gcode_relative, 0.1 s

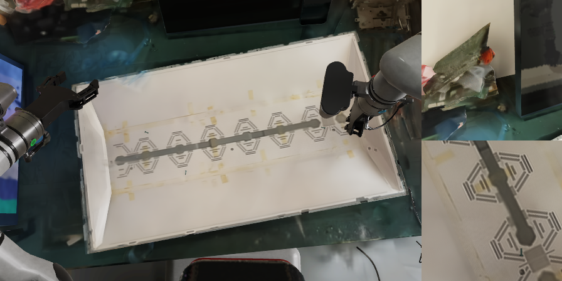R 379 -264 82, -1 -3 -100, 97 -24 0, 12. L 426 312 233, 77 -25 -58, -28 -96 4, 66. Camera 152 14 867, 24 5 -97, 0 -100 -5

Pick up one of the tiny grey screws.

T1 G91 G1 X0.6 Y0.9 Z-6.9 A0.1 B-0.1 C-0.2 S13.0
